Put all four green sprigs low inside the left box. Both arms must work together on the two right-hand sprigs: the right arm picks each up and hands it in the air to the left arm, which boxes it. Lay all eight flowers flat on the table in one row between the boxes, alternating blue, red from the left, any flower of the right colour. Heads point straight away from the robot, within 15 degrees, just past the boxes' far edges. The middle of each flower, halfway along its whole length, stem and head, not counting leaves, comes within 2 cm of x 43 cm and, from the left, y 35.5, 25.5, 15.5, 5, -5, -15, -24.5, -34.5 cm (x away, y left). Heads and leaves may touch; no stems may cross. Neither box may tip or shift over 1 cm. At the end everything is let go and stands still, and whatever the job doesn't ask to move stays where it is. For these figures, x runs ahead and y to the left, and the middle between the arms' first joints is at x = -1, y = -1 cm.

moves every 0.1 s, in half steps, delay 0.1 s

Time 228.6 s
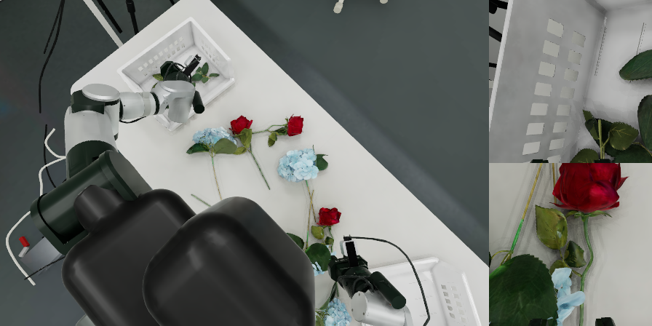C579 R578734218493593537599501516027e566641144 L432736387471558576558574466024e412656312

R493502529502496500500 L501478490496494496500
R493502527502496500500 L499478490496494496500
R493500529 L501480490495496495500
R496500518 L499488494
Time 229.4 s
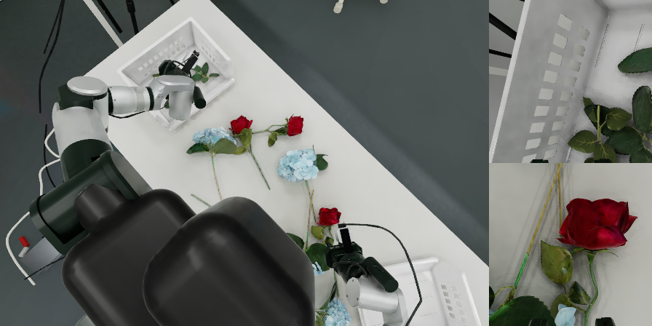C579 R575735228491591540598501519027e566647149 L434730383470563571565568467024e408652314

R493502529502498500500 L507496471495494493500
R492500531 L507496471495492495500
R493502527502496500500 L507496473495492495500e493506491
R496502518 L508498481496496496500e493506491
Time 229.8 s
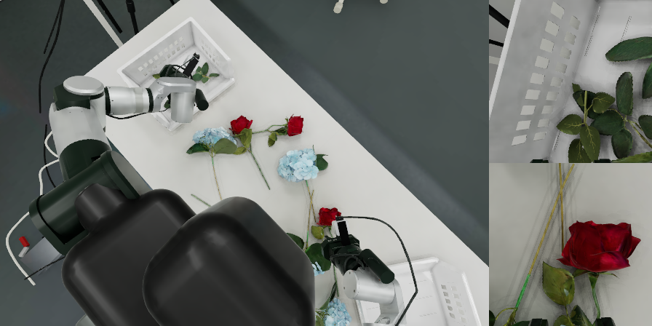C579 R573735233491591541598501520027e566650152 L436729377469567568569564468024e407651313

R496500518 L507504477496496496500
R493500523502498500500e493520511 L507504471495494495500
R493502527e492522513 L510504467493494493500
R495502528502498500500 L512504469495494493500
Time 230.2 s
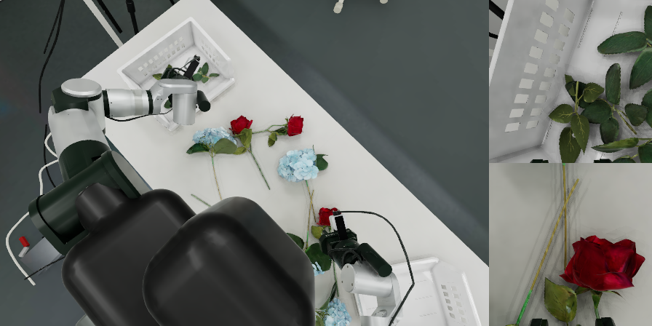C579 R572736238490590542598501521027e566653154 L437728373470570565573561469024e406652312

R495500528502498498500 L510502469495494495500
R493500527502496498500 L512504467495494495500
R491502525502496500500 L510504467495494495500
R493500523 L509504471495494495500
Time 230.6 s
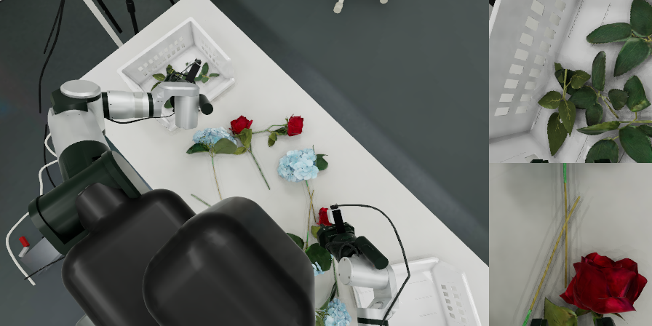C579 R571736243489589544597500523027e565656157 L440728367470572562576558470024e406652312

R493502521502498500500 L509502473495494493500
R495502524 L510504469495494493500
R495502524502498500500 L510504467495494495500
R493500525 L512504467495494495500
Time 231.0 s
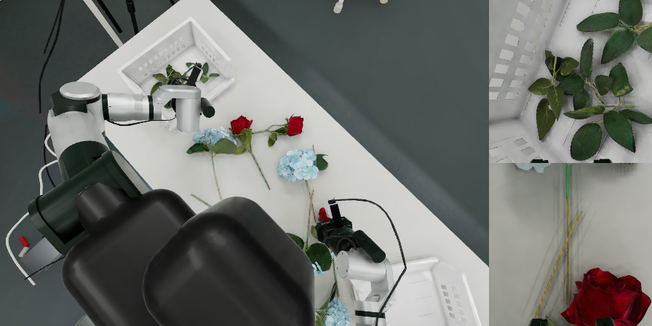C579 R569736248488588546597501523027e565658161 L441728362470575559580554472024e405653311

R493500523502496500500 L512502469495494493500
R493500525 L510504467495494493500
R495500524502498500500 L510504467495492495500
R493500521 L509504471495494495500
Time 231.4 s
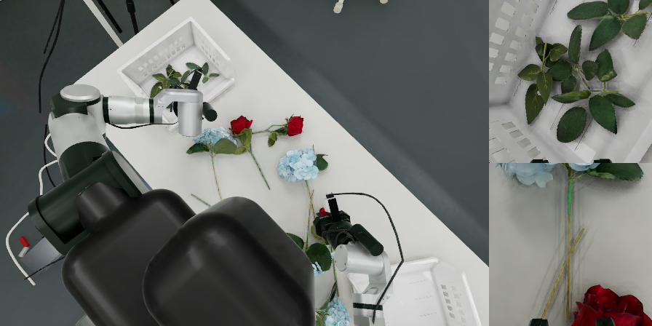C579 R568737252487587547597501525027e565660164 L444728356471578555583550474024e405654310

R496502516 L511502473495494495500
R496500514502498500500 L509502471495494495500
R497500512 L512502467495494493500
R497500512 L510502467495494493500
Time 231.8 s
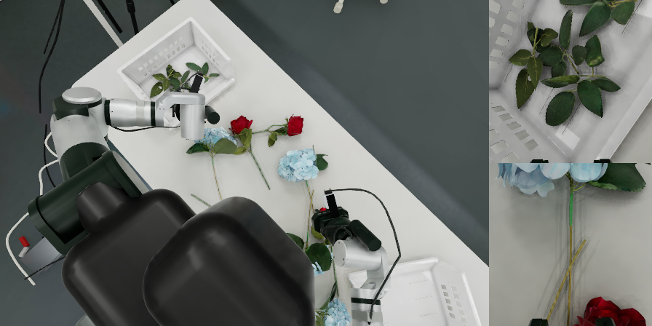C579 R567737255487587547597501526027e564662166 L446728351471581552586546476024e406655309

R498500514 L510502467495494495500
R498500514500498498500 L512502469495494495500
R498498514 L512502469495494493500
R497498512 L509502471495494495500
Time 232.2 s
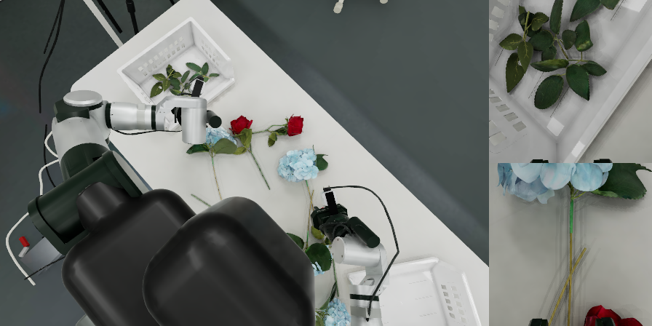C579 R566737258487587548597500526027e564662168 L448728345473583548589541479024e406657307

R499500506 L509504471495494495500
L512502469495494493500
L512502469495494495500
L510502467495494495500
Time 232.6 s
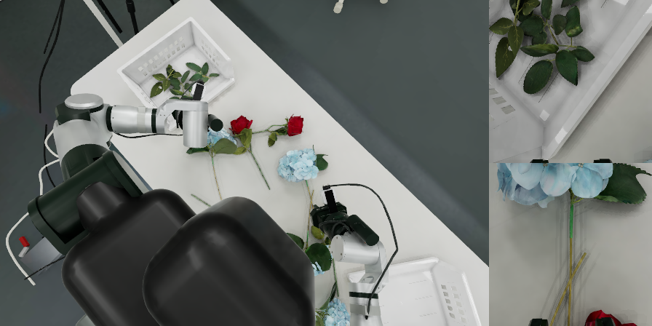C579 R566737259487587548597500526027e564663169 L450728340474585545591538481024e406658306

L512502467495494493500
L512502469495494493500e502498504
L510502469495494495500e503496506
L509500475494496497500
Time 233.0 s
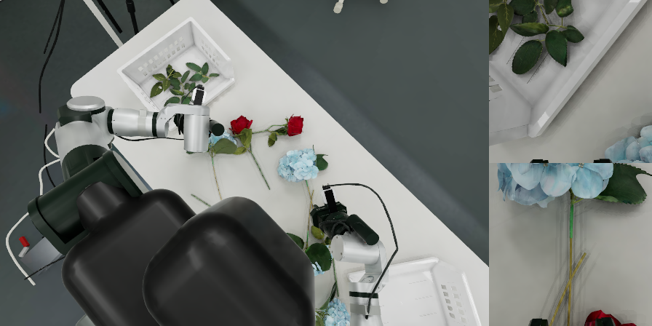C579 R566737259487587548596500526027e564663169 L452728334475588541593533485024e406660305

L511500473495496495500
L514500469495494493500
L512500469495494493500
L510502469495494495500e504498504
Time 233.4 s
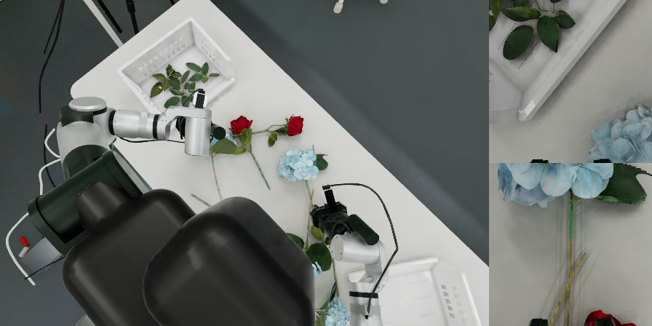C579 R566737259487587548596500526027e564663169 L455728329477590537595530487024e407660305

L510502467495494495500e505496509
L511500471495496495500
L511500471495496495500
L511500471496496496500
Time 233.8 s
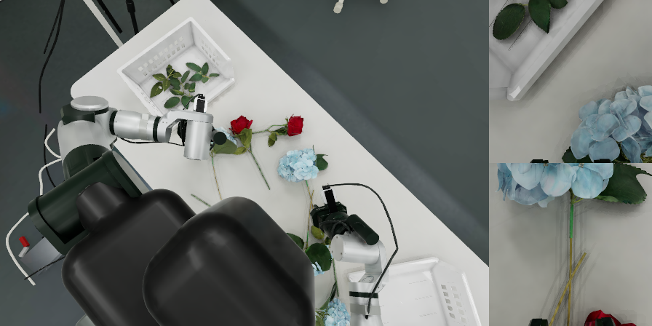C579 R566737259487587548596500526027e564663169 L456728323479592534596526490024e407660306

L511500471495494495500e505496507
L510502469495494495500e505494511
L511500473496496496500
L512500469495496493500
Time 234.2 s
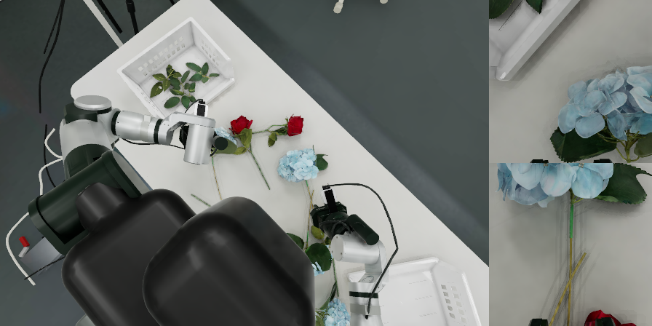C579 R566737259487587548596500526027e564663169 L459728317481593530597522494024e408661306

L512500467495496493500
L510502467495494495500e507498507
L512502469495494495500e511494513
L511498477496498496500
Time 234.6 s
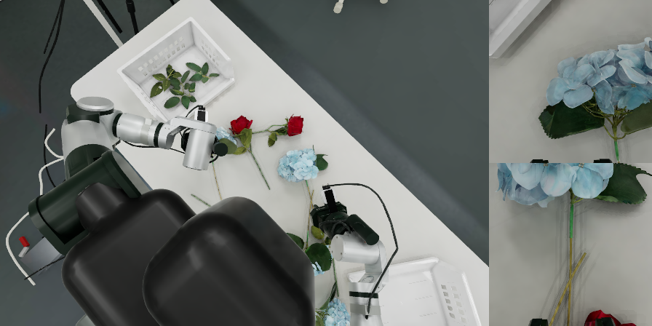C579 R566737259487587548596500526027e564663169 L461728312483595526598518498024e409661306

L511498475495496495500
L511500471495494495500
L512502467495494495500e509498507
L510502467495494495500e509494511
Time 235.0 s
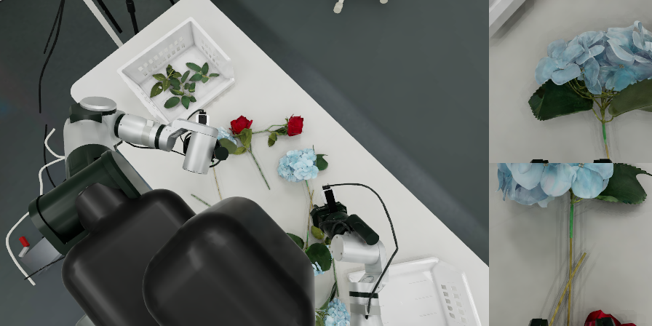C579 R566737259487587548596500526027e564663169 L463728306486596522599514502024e410662306

L511498471497496494500
L511498471495496493500
L512500467495496495500
L509502471495496495500e511498509
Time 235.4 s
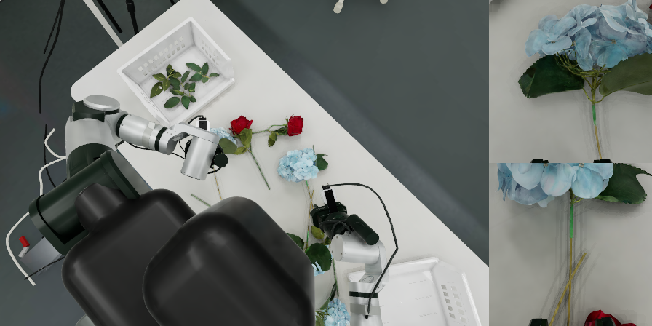C579 R566737259487587548596500526027e564663169 L466728301489597520599510505024e412662307

L509502471495496495500e511492513
L511498475496496496500
L511498471495496495500
L511500471495496495500
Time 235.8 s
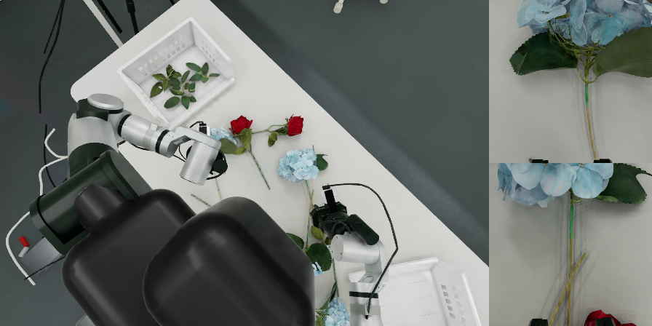C579 R566737259487587548596500526027e564663169 L467728296492598517599507508024e413662308

L507500475496496496500e511496509
L507500477496496496500e513492514
L508500483
L506500483496498498500
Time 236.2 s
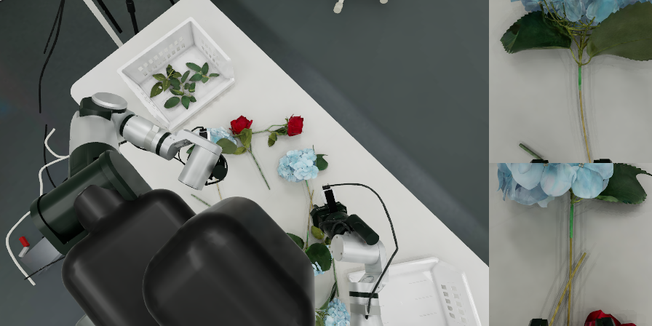C579 R566737259487587548596500526027e564663169 L469728292494599515599504511024e415662309

L506500483
L506500483496496498500e511494511
L504500484e512490516
L503498490
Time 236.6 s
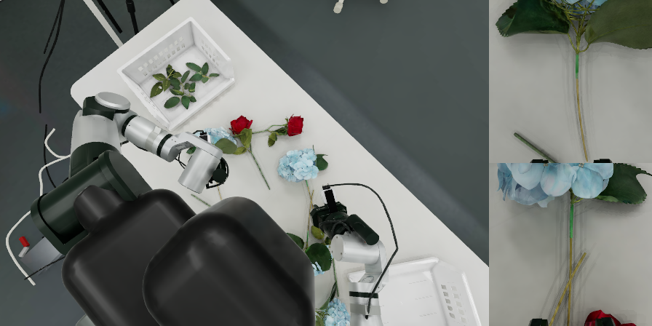C579 R566737259487587548596500526027e564663169 L470728289495599513599503514024e416662309

L503500488498500498500
L503500488
L503500488498498498500e509492511
L503500488e513490514
